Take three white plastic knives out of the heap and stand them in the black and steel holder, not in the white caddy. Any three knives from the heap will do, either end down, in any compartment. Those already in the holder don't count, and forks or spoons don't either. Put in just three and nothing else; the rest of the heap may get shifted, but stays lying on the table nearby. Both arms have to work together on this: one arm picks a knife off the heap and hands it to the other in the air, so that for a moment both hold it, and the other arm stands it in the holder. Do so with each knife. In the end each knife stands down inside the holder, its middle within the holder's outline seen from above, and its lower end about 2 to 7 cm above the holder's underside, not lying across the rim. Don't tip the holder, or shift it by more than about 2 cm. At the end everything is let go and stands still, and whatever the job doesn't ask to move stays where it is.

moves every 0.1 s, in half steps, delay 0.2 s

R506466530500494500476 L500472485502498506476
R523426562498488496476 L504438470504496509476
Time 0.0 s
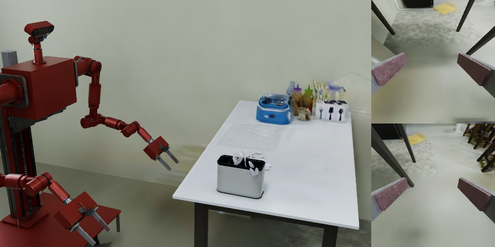C520 R420745610570564469459499409094e305710658 L487763804569566470461499408094e375713855 E500528

R523418568498488496491 L508428462504496509490
R523418568499488498500 L506430465505496511500
R523416568498486496500 L506428465505496511500
R523414568498486496500 L508428464504496509500
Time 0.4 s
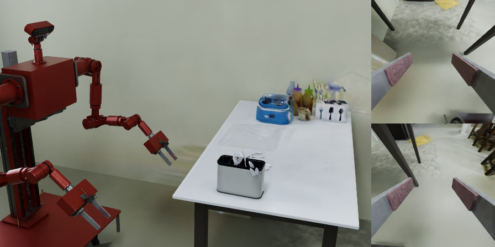C520 R422734621572565474466500406072e308710660 L486753798563573474464498407072e379712849 E500528

R524416570500486496500 L508428464504496509500
R524416570500488496500 L506428465505496511500e571472456
R521416569498488496500 L506428465505496511500e577466460
R521414569498486496500 L509428466504496509500
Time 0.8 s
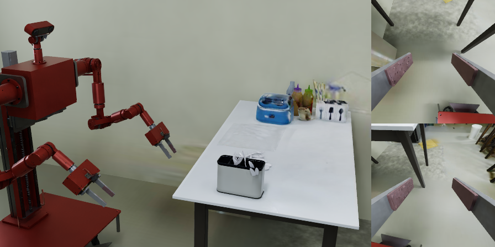C520 R426717636575563481476500403072e316708661 L486739789557580478467498406072e391708836 E500528

R521414569498486496500 L508428464504494509500
R521414569498488496500 L506428465505494511500
R521414569498488496500 L506428465504496509500e574442466
R521414569500488496500 L508426464504496509500e574438475
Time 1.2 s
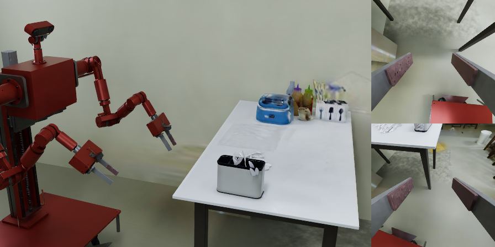C520 R430700651577562489485501401072e328703663 L486724781549585483470498404072e405700825 E500528

R521412569500488496500 L509428466505496511500
R519412570498486496500 L509428466502496510500
R519414570498486494500 L506428465504496509500e554422468
R519414568498488494500 L506426465505494511500e556414474
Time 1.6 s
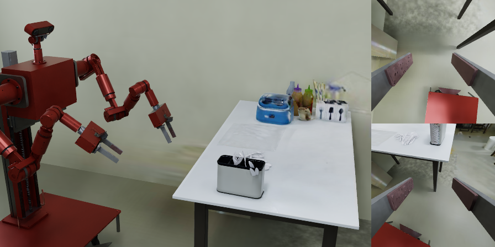C520 R434683665579561497495501400072e342695666 L486710773542590487473499404072e418686816 E500528

R519414568498488496500 L507426466505496511500
R519412570498486496500e558432508 L507426466502496510500
R518412571498486496500e553430507 L506426465502494510500
R517414569498488496500 L506426465504494509500e533394481
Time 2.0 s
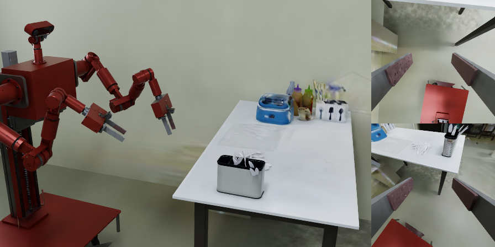C520 R439664681580559505505501400072e356682670 L485694764532594492477500403072e428666807 E500528

R509448542498494496500 L505456481502498506500e526436500
R501480513 L508484499
R501492502 L506498504
R502494504 L506498504
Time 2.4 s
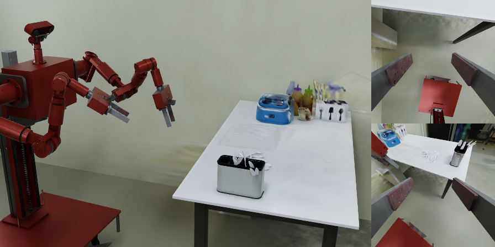C520 R441653691581558510512500401072e363672672 L485684758527596494479500402072e431652803 E500528

R502492504 L508496503
R501492502 L508496503
R499496503 L503498501
hold
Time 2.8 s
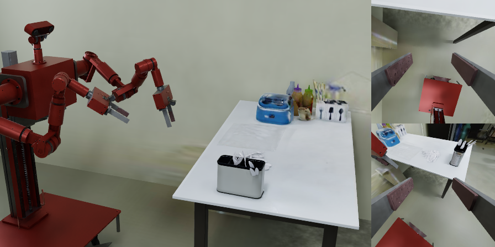C520 R441653690581558510511500401072e363672672 L485684759527596494479500402071e432652803 E500528

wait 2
B505500499
B510500499
B515500500
B518500500
B518500500
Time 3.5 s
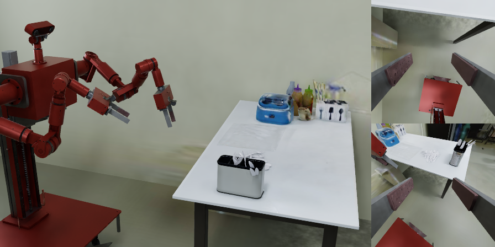C520 R442653690581558509511500401072e365672671 L487685758527596494479500402071e433652802 E500528

B518500500
B518500499
B518500500
B518500500
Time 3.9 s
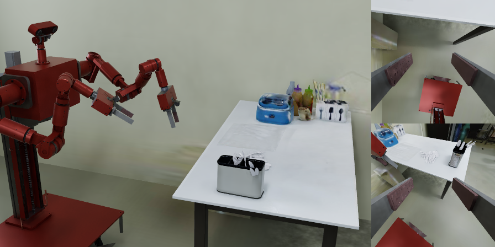C520 R447653688581558509511500401072e369672669 L491685756527596494479500402071e437652801 E500528

B518500500
B518500500
B518500500
B518500500
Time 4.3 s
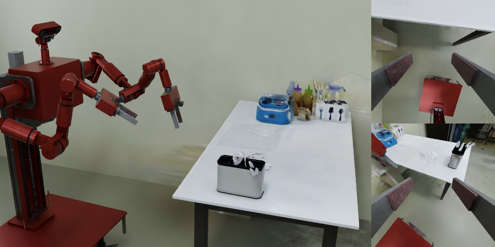C520 R451653686581558509511500401072e373672668 L496685754527596494479500402071e442652799 E500528

B518500500
B518500500
B518500500
B518500500
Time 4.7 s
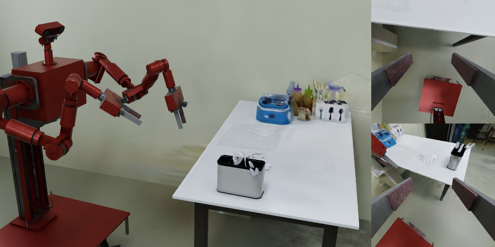C520 R455653684581558509511500401072e377672666 L499685753527596494479500402071e446652797 E500528

B518500500
B518500500
B518500500
B518500500
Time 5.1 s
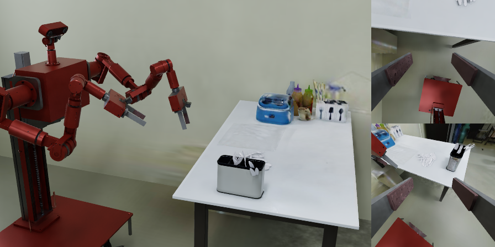C520 R459653682581558509511500401072e382672664 L504685751527596494479500402071e450652795 E500528

B518500500
B518500500
B519500499
B519500500
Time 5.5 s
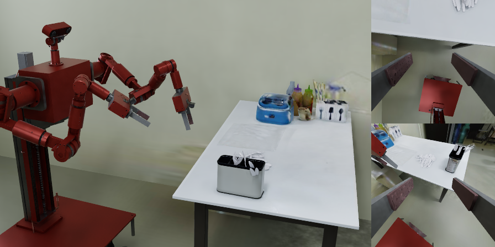C520 R464653680581558509511500401072e387672662 L509685749527596494479500402071e455652793 E500528

B519500500
B518500500
B518500500
B518500500
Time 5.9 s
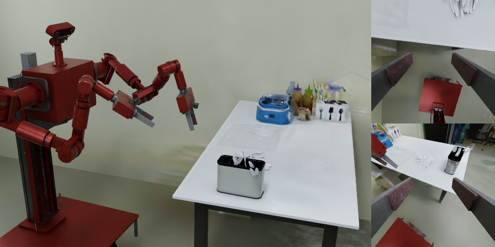C520 R468653678581558509511500401072e391672660 L513685747527596494479500402071e459652791 E500528

B518500500
B518500500
B518500500
B518500500
